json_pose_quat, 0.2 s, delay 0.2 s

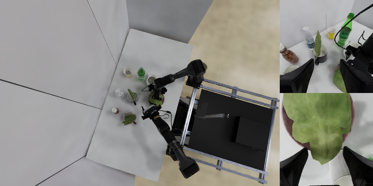R 271 -94 73, -2 5 -100, 100 6 -2, 78. L 311 61 245, 63 -51 -59, -62 -78 0, 55. Camera 313 180 1351, 6 -17 -98, -95 -32 -1
{"right": {"position": [0.271, -0.094, 0.073], "rotation": [0.026, -0.687, -0.726, -0.010], "gripper": 0.078}, "left": {"position": [0.311, 0.061, 0.245], "rotation": [0.151, 0.841, -0.293, 0.430], "gripper": 0.055}}

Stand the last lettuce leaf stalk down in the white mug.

{"right": {"position": [0.270, -0.094, 0.069], "rotation": [0.027, -0.690, -0.724, -0.011]}}
